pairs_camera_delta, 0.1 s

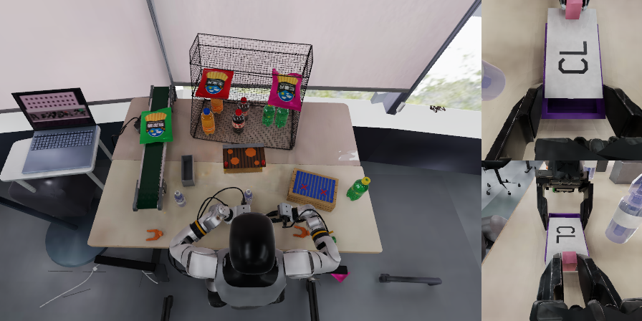R 109 239 1122, -92 23 32, -5 -87 49, 14. L 25 255 1142, 66 36 66, 5 85 -52, 56. Camera 1126, 2 -51 -86

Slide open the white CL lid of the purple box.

R: position x=+26 y=+0 z=+2 rotation rx=-0.5 ry=+0.8 rz=+0.1 grip=-14 | L: position x=-2 y=-1 z=+0 rotation rx=+0.0 ry=-0.1 rz=-0.1 grip=-40
